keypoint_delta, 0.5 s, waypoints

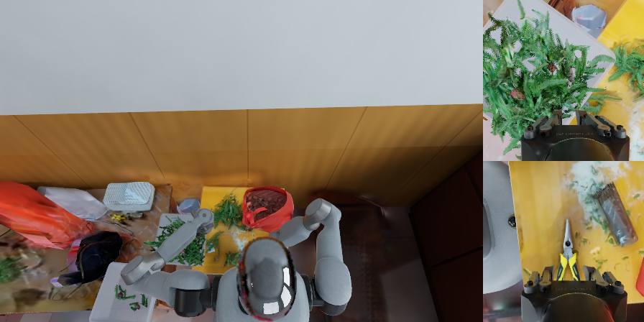R 146 1641 405, 1 100 0, 12 0 99, 48. L -272 1459 479, -21 98 6, 80 14 58, 23. Camera 1658, -2 83 56, 100 3 0

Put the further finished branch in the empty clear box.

R551446493481500509492500498 L504502564497501487504501493
